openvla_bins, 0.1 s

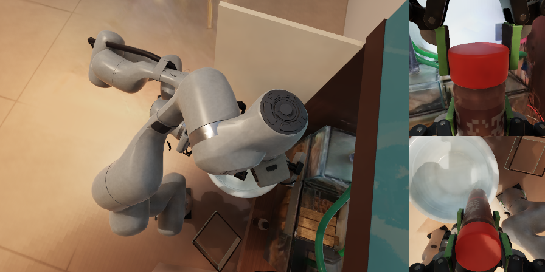R 115 68 618, 2 30 95, -44 86 -26, 53. L 118 89 677, 84 52 -14, -54 80 -24, 52. Camera 1310, 0 -30 -95

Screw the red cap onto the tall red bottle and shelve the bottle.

128 126 123 128 126 129 41 128 128 128 128 128 128 33
